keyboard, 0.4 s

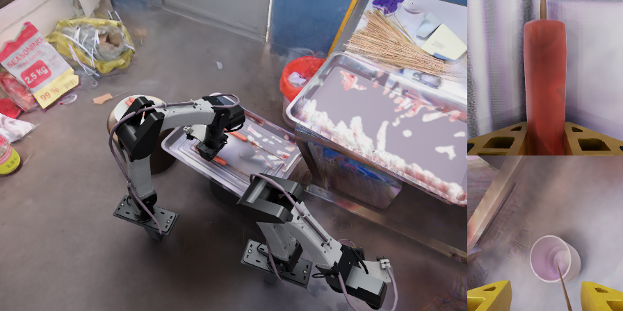R 365 935 248, 60 68 42, 13 43 -89, 39. L -88 920 621, -17 98 7, 53 4 85, 17. Camera 1208, 0 83 56, 100 0 0

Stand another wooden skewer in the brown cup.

R> a28 r16 w44 i4 e1 j6 L> a24 r39 w28 i1 e2 l1 x5
